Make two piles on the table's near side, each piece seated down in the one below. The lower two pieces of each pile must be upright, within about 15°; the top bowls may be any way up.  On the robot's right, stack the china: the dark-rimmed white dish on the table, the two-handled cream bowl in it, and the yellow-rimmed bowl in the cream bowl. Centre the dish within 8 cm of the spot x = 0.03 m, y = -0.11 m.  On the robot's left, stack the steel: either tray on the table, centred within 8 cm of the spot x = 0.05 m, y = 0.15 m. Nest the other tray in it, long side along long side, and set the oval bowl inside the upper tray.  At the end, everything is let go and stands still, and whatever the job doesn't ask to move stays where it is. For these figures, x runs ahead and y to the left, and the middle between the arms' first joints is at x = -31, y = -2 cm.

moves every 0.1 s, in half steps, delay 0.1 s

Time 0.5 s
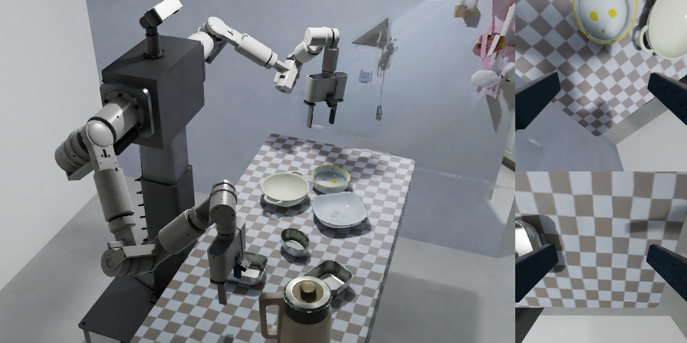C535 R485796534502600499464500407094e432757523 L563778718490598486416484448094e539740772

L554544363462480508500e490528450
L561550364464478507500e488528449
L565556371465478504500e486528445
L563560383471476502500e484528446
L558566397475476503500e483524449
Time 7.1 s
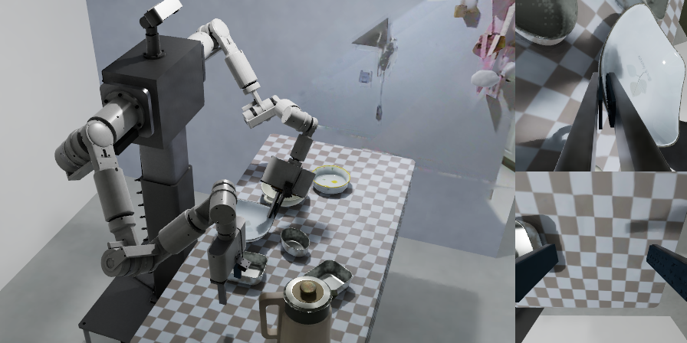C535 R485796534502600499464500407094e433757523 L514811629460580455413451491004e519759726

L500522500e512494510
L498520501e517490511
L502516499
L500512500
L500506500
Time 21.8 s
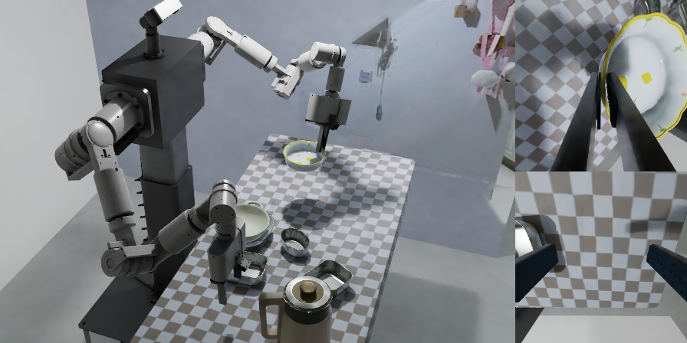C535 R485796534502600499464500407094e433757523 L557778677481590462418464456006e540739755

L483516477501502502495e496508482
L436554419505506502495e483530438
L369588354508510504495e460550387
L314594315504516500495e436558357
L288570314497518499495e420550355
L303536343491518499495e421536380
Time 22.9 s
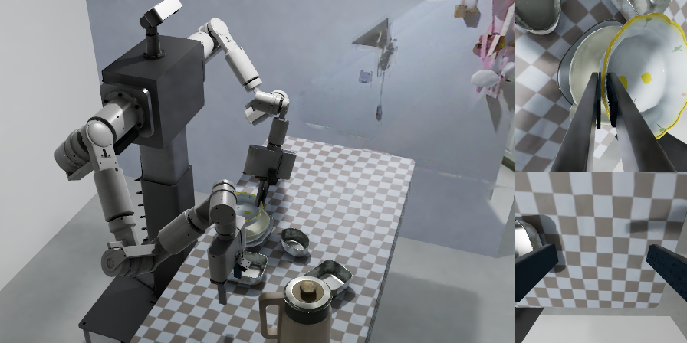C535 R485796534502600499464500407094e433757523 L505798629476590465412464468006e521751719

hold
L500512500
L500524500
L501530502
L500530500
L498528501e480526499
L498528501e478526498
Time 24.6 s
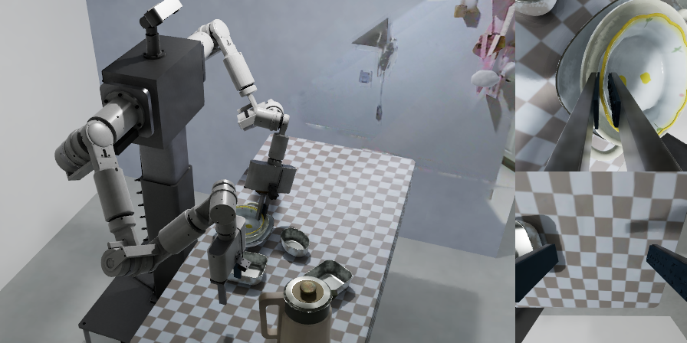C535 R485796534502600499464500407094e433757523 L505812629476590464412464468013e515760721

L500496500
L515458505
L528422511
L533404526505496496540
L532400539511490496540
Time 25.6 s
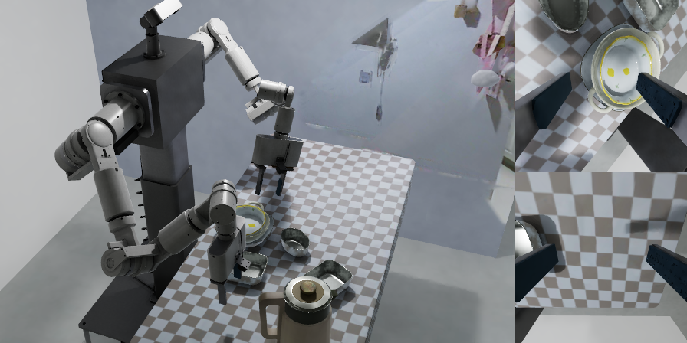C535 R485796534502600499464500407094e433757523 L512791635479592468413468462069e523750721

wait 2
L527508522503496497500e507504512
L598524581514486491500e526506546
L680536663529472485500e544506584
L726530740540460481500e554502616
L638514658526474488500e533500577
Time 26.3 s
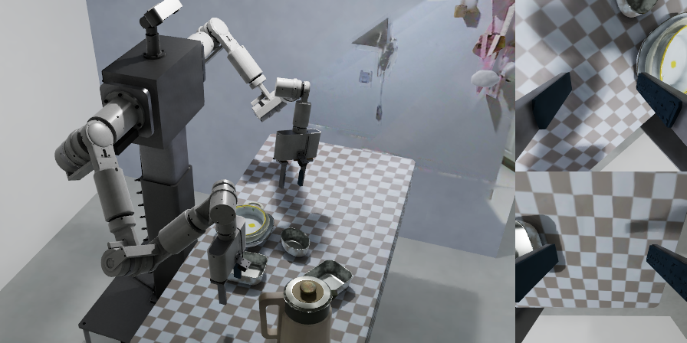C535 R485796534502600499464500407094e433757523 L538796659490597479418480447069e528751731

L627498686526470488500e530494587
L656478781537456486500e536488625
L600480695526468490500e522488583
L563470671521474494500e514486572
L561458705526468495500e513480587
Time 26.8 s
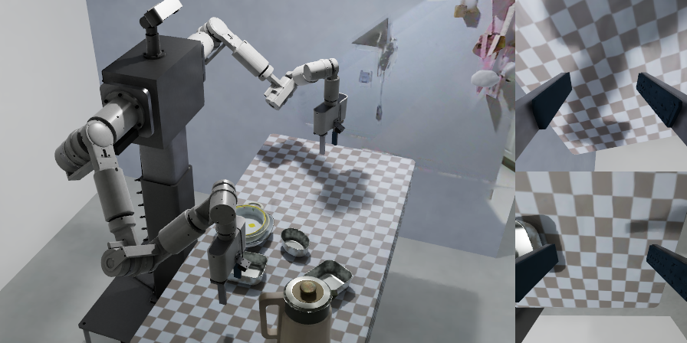C535 R485796534502600499464500407094e433757523 L570793712503600504436505423069e536748755

L541464662519474495500e508484567
L514484561507490497500e503494525
L502498510
L500500500
hold
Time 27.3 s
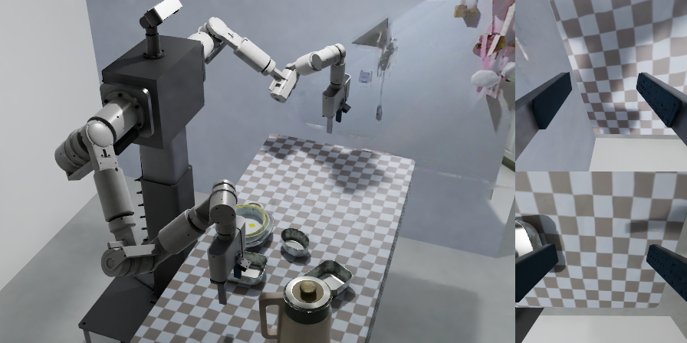C535 R485796534502600499464500407094e434757524 L577788737504599516448515416069e537746766

hold
R514504503501504497500e504502505
R552514515501516491500e520504518
R600528527501532485500e537506537
R634540538499540481500e553506555
R653542545496544478500e559504568
R657538548493542475500e561500573
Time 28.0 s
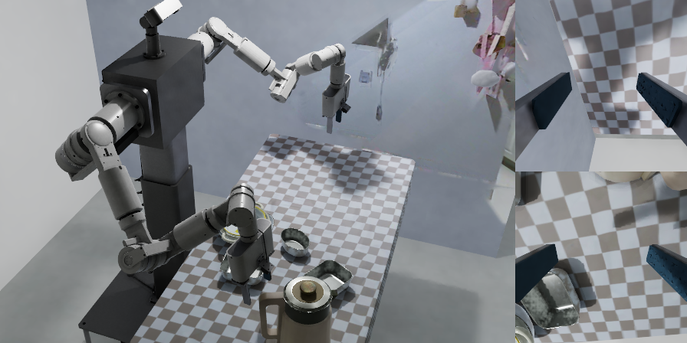C535 R512805542516599496438506422094e442758533 L577788737504599516448515416069e537746766

R646530548492536473500e554496572
R627520544490530474500e546492566
R597510537492520479500e537492554
R558504525495510487500e521494535
R522502509498504494500e509498512
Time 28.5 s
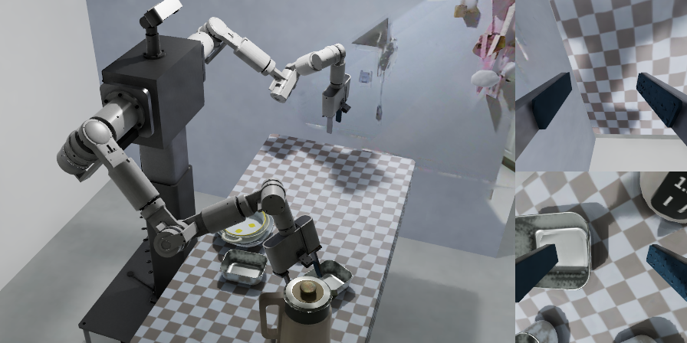C535 R540810551532593484424515437094e452758547 L577788737504599516448515416069e537746766

R505500502
hold
hold
hold
R507508502500494500460
R514518503500486500460
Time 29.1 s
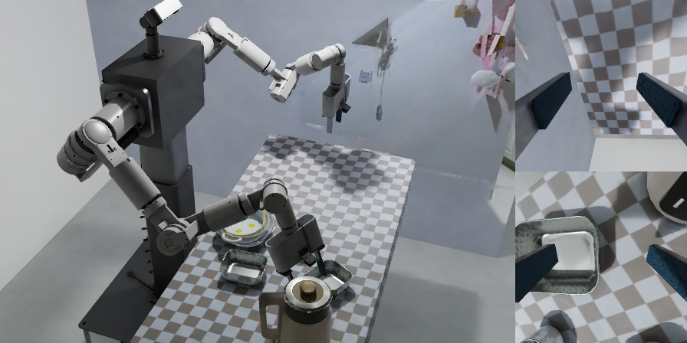C535 R542810551533593483424516437084e453758549 L577788737504599516448515416069e537746766

R512522504500490500460
R507524502500498500463
R505526502500500500476
R503526503500500500490
R503518503
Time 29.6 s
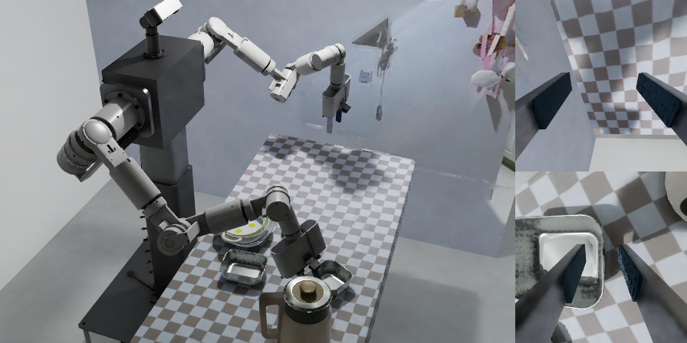C535 R545815552535593485427517434033e453758550 L577788737504599516448515416069e537746766

R501512502
R500506500500500500466
R500502500500500500466
R500500500500500500476
R500500500500500500490
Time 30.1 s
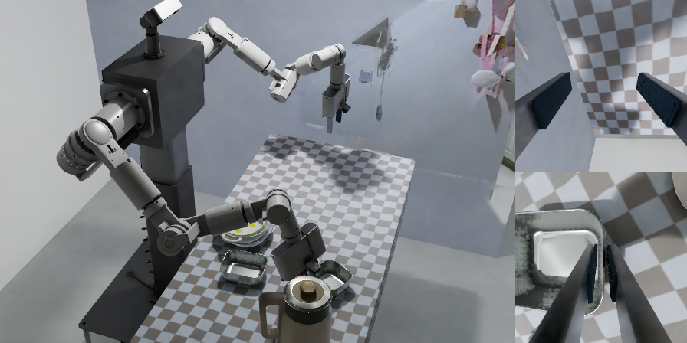C535 R546817552535592485427517434002e453759550 L577788737504599516448515416069e537746766

hold
hold
hold
R500458500
R500416500
R498398522500492500499
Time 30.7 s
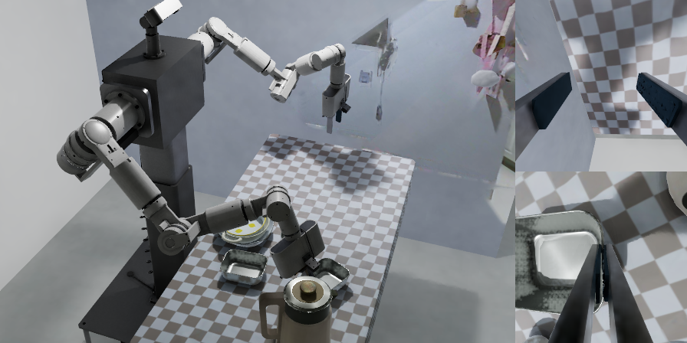C535 R544813553534593485427516434002e454757550 L577788737504599516448515416069e537746766

R495398544500486500499
R493408567499476498499
R489418581499468498499
R493456550500480500499
R500486513
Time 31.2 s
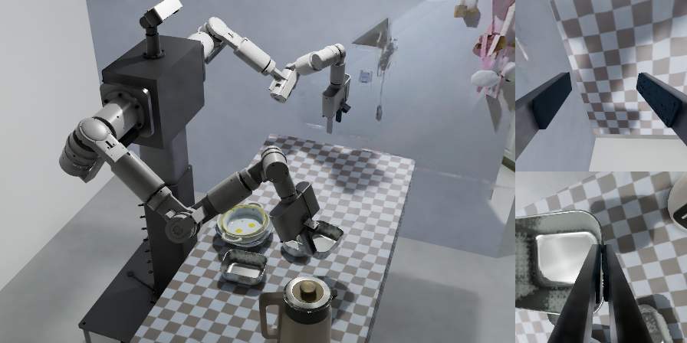C535 R543788568537592492442516420002e460749550 L577788737504599516448515416069e537746766

hold
hold
hold
R503508526500492500499e503502509
R509530599501470502499e510504533
R506556688501446504499e517504562
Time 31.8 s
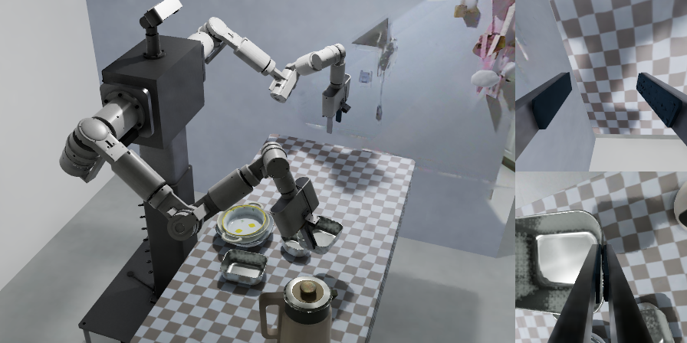C535 R544790572537593493446515417002e461748553 L577788737504599516448515416069e537746766

R490570749503428503499e521502584
R466574777503418501499e518500596
R445570770502422499499e515494599
R434558736501432497499e510492590
R440542676501446497499e506492573
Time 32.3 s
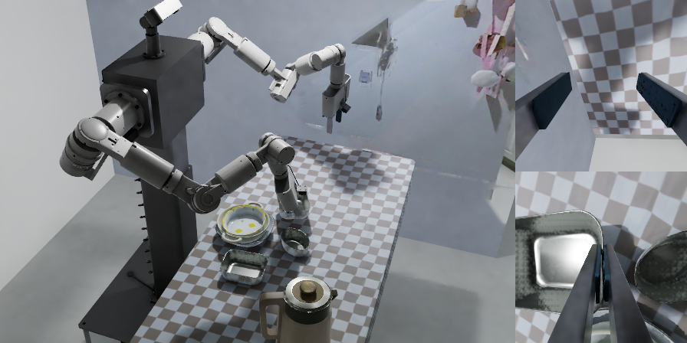C535 R534810642530593520515516402002e465748574 L577788737504599516448515416069e537746766

R460524605501468497499e502494544
R483508540502490499499e499498515
R496500508
hold
hold
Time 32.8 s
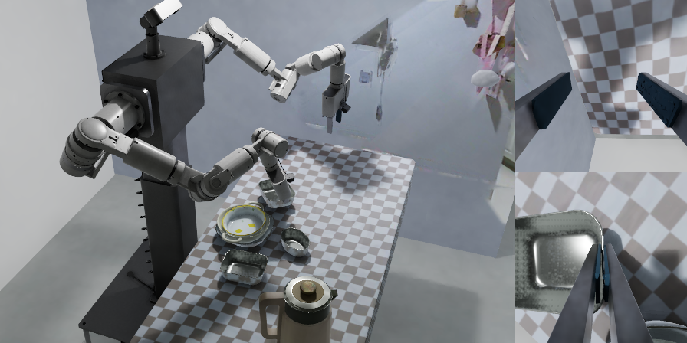C535 R529813655528593524529516406002e465748582 L577788737504599516448515416069e537746766

hold
R500508500
R500514500
R501516502
R500516500
R500510500
R500508500
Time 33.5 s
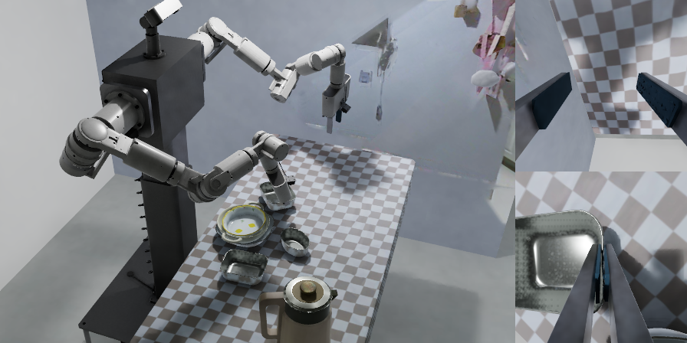C535 R529816655528593525528517405002e465748582 L577788737504599516448515416069e537746766

R500504500499500498519
R499502503500500500519
R501498502500498500514
R500494500
R502454493
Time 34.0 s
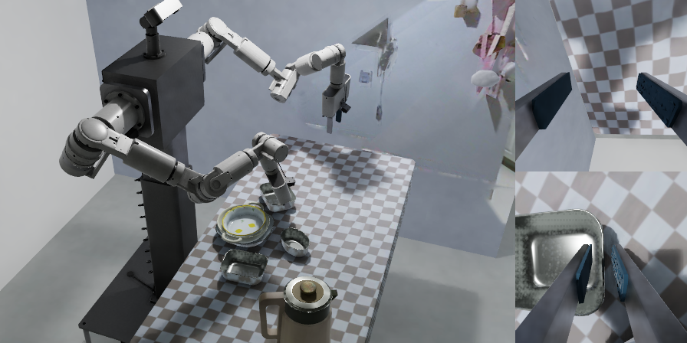C535 R529817655528593524529516406020e465748582 L577788737504599516448515416069e537746766

R503416486
R495400470500504506514
R483400455499508513514
R474410437499512522506e523438464
R467420427500516528500e520438461
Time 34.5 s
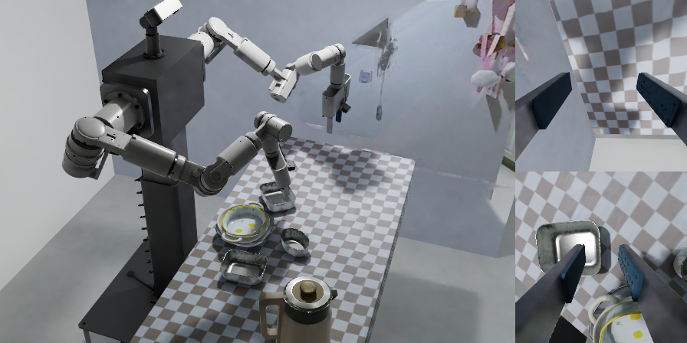C535 R527795648522595523524518405034e469739578 L577788737504599516448515416069e537746766

R465430417499518530500
R462436414500516530500
R479464448500510517500
R495490487
hold
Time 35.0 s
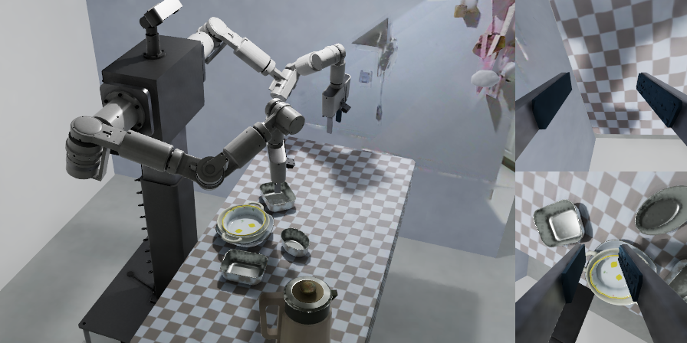C535 R519780631505598522508521403034e472728569 L577788737504599516448515416069e537746766

hold
hold
R497510480499502503500e497504486
R487538426497506514500e490516455
R469572360495514527500e476528419
R444592314497520537500e461536389
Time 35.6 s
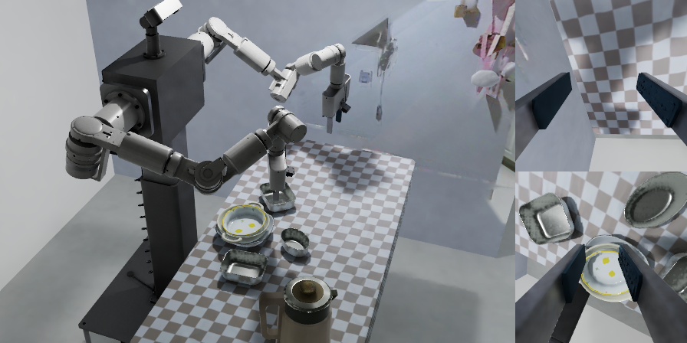C535 R516788616496598520501520402034e468731559 L577788737504599516448515416069e537746766

R417594294499524543500e446536377
R399584298499526543500e434530379
R393568322501524538500e431524394
R405546365505520530500e440516418
R438526419503514518500e460508451
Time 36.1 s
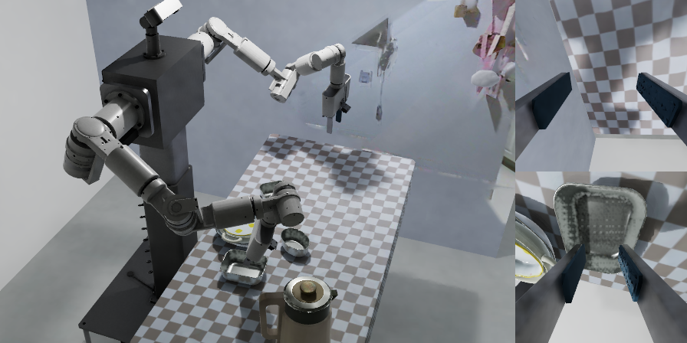C535 R494807572468592524476516404034e457737535 L577788737504599516448515416069e537746766

R476508470500506506500e485504482
R495502493
hold
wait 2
R503508503
R507518508
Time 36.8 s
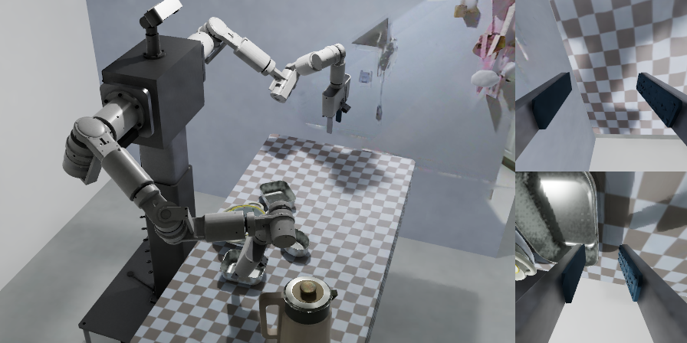C535 R488809565464590526471516406034e452739530 L577788737504599516448515416069e537746766

R507524508
R504526505
R501526504
R502524506
R501516504
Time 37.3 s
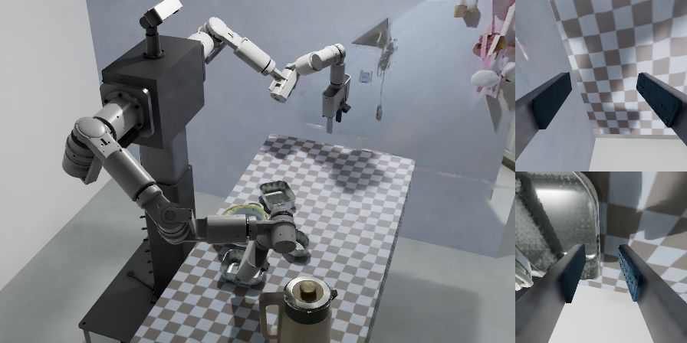C535 R489815566464590526471516406034e453741532 L577788737504599516448515416069e537746766

R501510502
R500506500500500500465
R500502500500500500465
R500500500500500500476
R500500500500500500489
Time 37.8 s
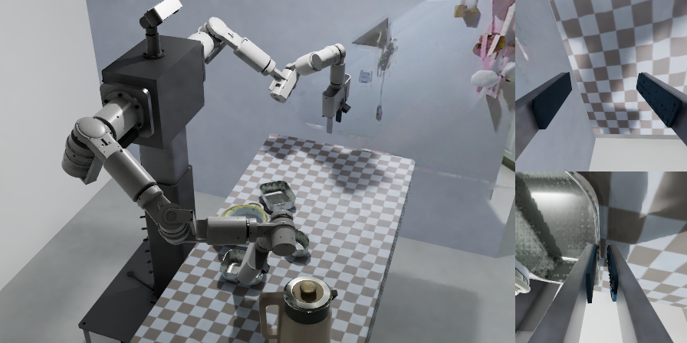C535 R489817567464590526471516406002e453741533 L577788737504599516448515416069e537746766

hold
hold
hold
R500458500
R500416500
R508398522500508500498
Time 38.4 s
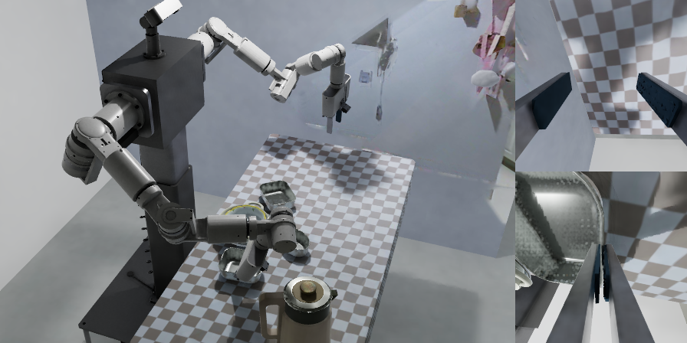C535 R489812567463589526472516405002e453740532 L577788737504599516448515416069e537746766

R510400545500514500498
R514410567502522499498
R517420579502530499498
R518428589502532499498
R518434594501532497498
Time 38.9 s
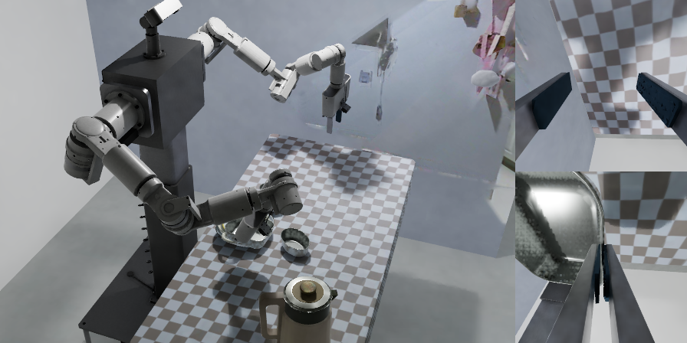C535 R493787585470589534449515415002e457734534 L577788737504599516448515416069e537746766

R518438596499532498498
R518438596500532500498
R510464556502518499498
R503490514
hold
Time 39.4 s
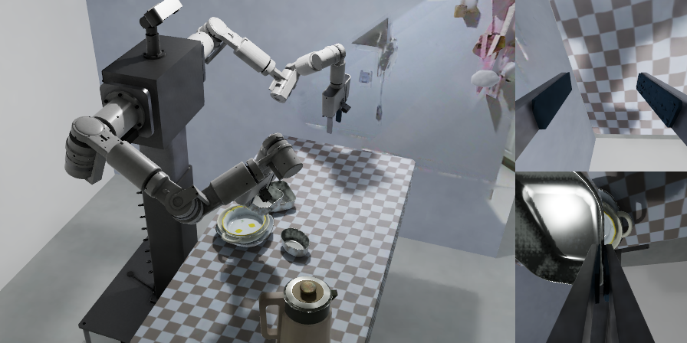C535 R497775602479590539432516428002e462732541 L577788737504599516448515416069e537746766

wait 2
R506508515498502501498e503504509
R520530552498514501498e512514532
R535556600497526503498e520526561
R543576640495532504498e525534589
R542582670496536501498e523536607
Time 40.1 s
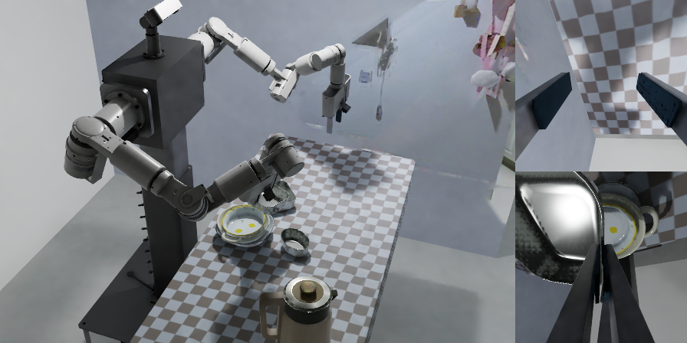C535 R503784616484590540423513438002e464735548 L577788737504599516448515416069e537746766

R533578682499538498498e516536611
R524566679501536497498e507530611
R515550665503530497498e502522604
R505530633504520494498e498516582
R500516581505512496498e497510548
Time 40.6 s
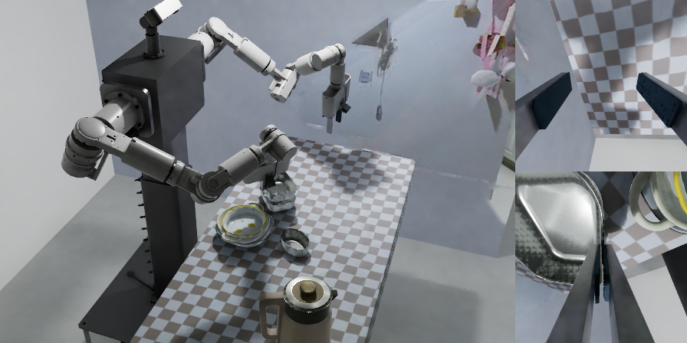C535 R510801660499590543407515466002e467743574 L577788737504599516448515416069e537746766

R499506532e498504518
R500500506
hold
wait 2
R500510500
R500520500
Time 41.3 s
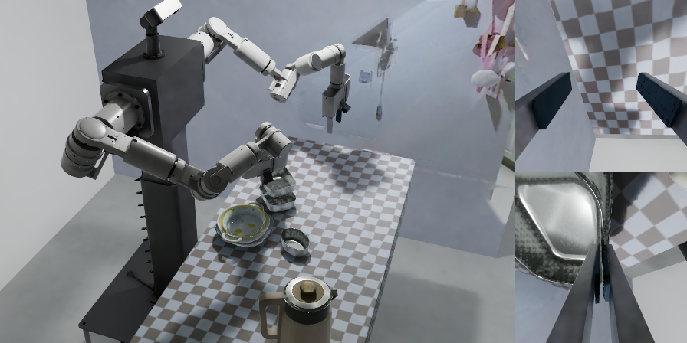C535 R510802667501589545406516470002e467744580 L577788737504599516448515416069e537746766

R500524500
R500524500
R500522500
R500522500
R500520500
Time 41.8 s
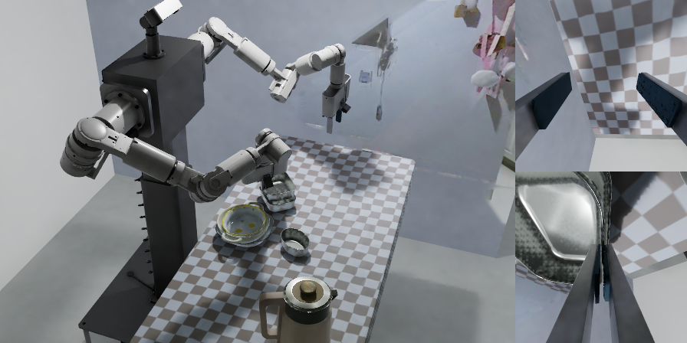C535 R510808667501589545406516470002e466747580 L577788737504599516448515416069e537746766

R500516500
R500510500
R500508500
R500504500500500500514
R500502500500500500512
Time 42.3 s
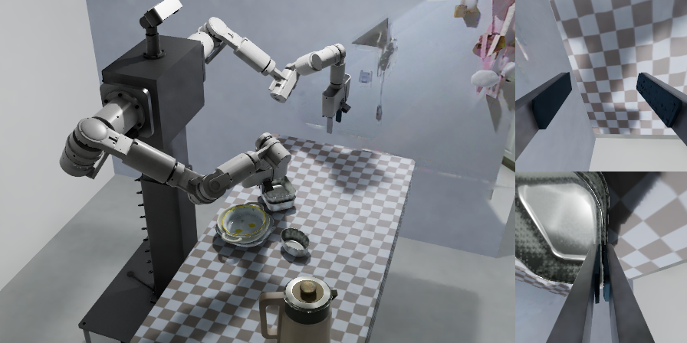C535 R510811667501589545406516471004e465748580 L577788737504599516448515416069e537746766

R502498499499500498508
R500496500e507488495
R493456498e515472488
R488416496
R499400475500498500520
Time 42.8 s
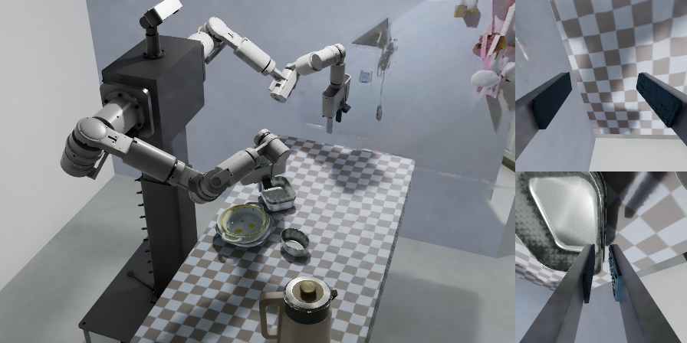C535 R509806667502590544406517470014e466745578 L577788737504599516448515416069e537746766

R510400453500498500520
R512442468500500500511
R504484492
hold
hold
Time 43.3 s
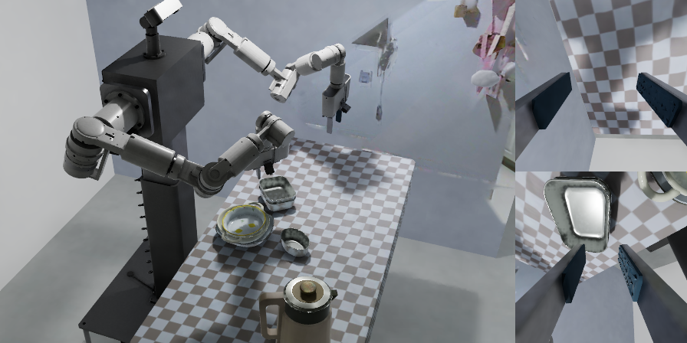C535 R510790661502589545406517470034e470737573 L577788737504599516448515416069e537746766

hold
R506504487e500502494
R520518456e495506476
R535534417498498501500e491510454
R545546381e485514437
R545552357501498502500e479518427
R538554345e475518422
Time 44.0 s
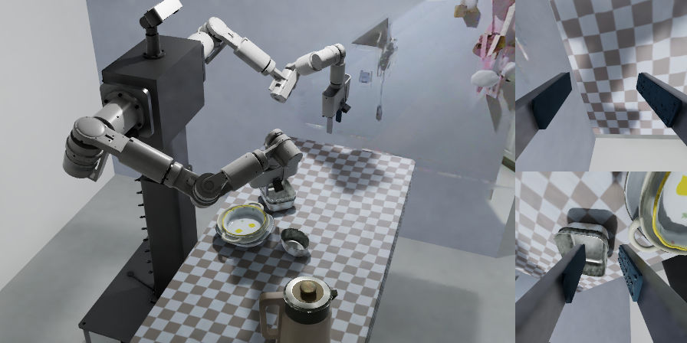C535 R518798641501590544407517467034e467740563 L577788737504599516448515416069e537746766

R530552346500500500500e471514423
R520546358e470512432
R509534388e474508448
R503520433e484504468
R501506474e493502486
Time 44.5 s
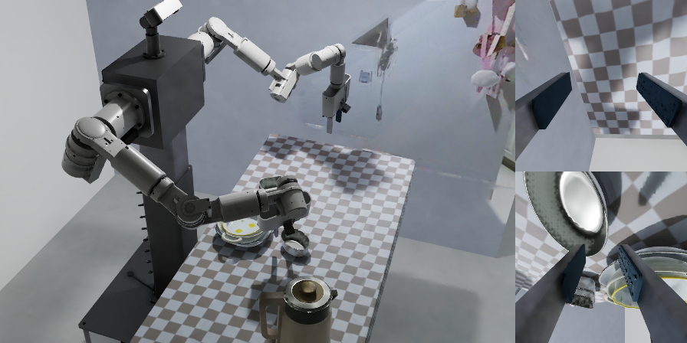C535 R523809607500590544407516466034e461743547 L577788737504599516448515416069e537746766

R500500496
hold
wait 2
R500508504
R498514511501502497500
R498520511501504497500
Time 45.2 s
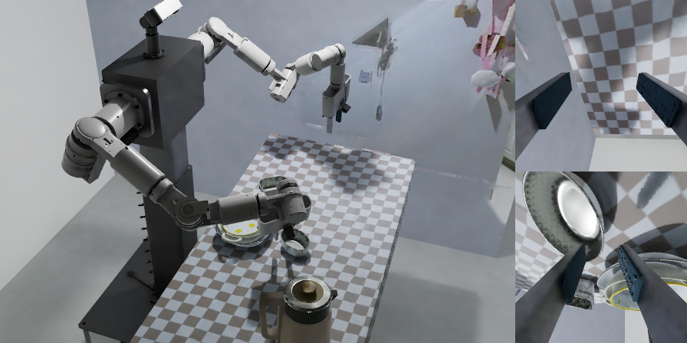C535 R523810606500590545407517467034e460743546 L577788737504599516448515416069e537746766

R500522506500504500500
R501522504
R503522503
R503522503
R503522503
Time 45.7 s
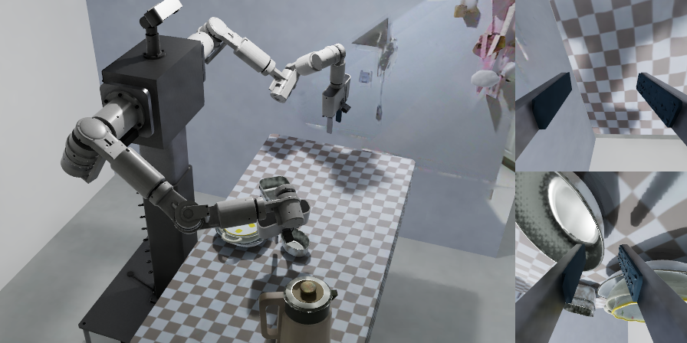C535 R524816608502589545407517469034e459746547 L577788737504599516448515416069e537746766

R503516501
R503510501
R502504499500500500466
R500502500500500500466
R500500500500500500476
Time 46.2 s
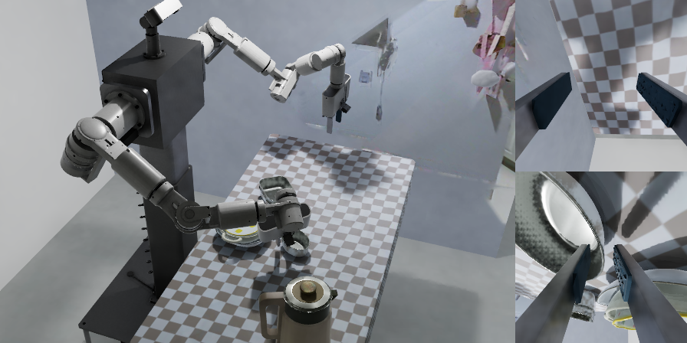C535 R524818608502589545407517469010e459747548 L577788737504599516448515416069e537746766

R500500500500500500490
hold
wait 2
R500458500
R500416500
R499398522
